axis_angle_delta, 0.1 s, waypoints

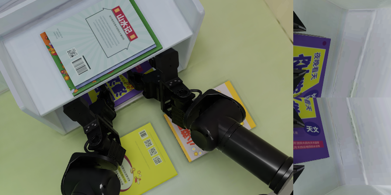R 514 -42 43, 79 26 -56, 12 -96 -27, 65. L 488 109 40, 83 1 -56, 18 -95 26, 66. Camera 207 45 1086, 20 -7 -98, -33 -94 0

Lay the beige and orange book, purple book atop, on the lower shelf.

right position: 0.8 2.0 -0.1; rotation: 0.66 -0.10 0.75 2.0; gripper: 6.2
left position: 1.3 -1.4 0.1; rotation: -0.66 -0.19 -0.73 3.0; gripper: 6.2
